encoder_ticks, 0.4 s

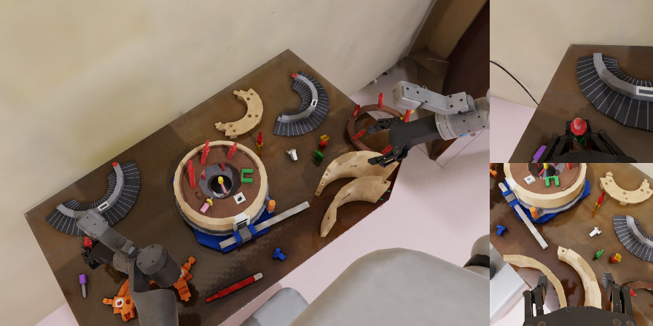R joints 54 125 -90 -114 58 -5 40, 257 -429 250, 53 42 -74, 67 -74 7, 72. L joints -17 5 35 -72 -33 19 59, 555 187 58, 77 42 -48, 37 -91 -20, 13. Camera 130 48 901, 37 -31 -88, -65 -76 0
2659,3476,1024,747,2706,1993,2501,72,1856,2108,2442,1234,1677,2259,2717,13

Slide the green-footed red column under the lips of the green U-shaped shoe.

2659,3476,1024,747,2706,1993,2501,72,1853,2118,2453,1224,1660,2259,2730,0
